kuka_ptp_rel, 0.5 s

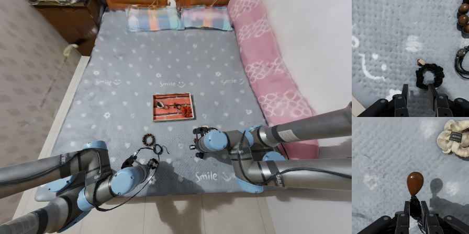R joints 3 -82 -137 -51 91 87, 109 -166 82, 0 -1 -100, 10 -99 1, 21. L joints -159 -81 -139 -50 89 -120, -8 158 75, 1 -1 -100, 78 -63 1, 35. Camera 72 -3 766, 35 -4 -94, -5 -100 2

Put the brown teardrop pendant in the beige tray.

R: PTP_REL {A1 -3.96, A2 -5.76, A3 7.08, A4 -1.33, A5 0.02, A6 -1.92}
R: GRIP(0.4)
L: PTP_REL {A1 0.13, A2 0.03, A3 0.04, A4 -0.02, A5 0.01, A6 0.24}
L: GRIP(35.7)
